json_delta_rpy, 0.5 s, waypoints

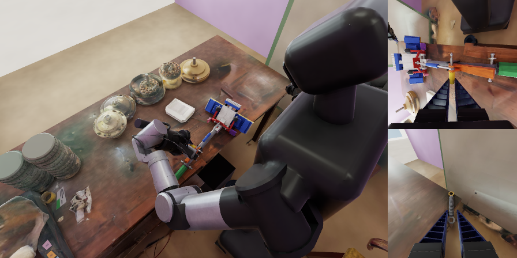R 209 -666 9, 48 -72 -50, -83 -56 0, 24. L 358 77 70, -23 -57 -79, -10 82 -56, 14. Camera 49 386 910, 37 -39 -85, -72 -69 0

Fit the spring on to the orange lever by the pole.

{"right": {"position": {"x": 4.3, "y": -4.2, "z": -1.2}, "rotation": {"roll": -0.2, "pitch": 0.2, "yaw": 0.1}, "grip": 0.00}, "left": {"position": {"x": 0.0, "y": -0.1, "z": 0.2}, "grip": 0.00}}
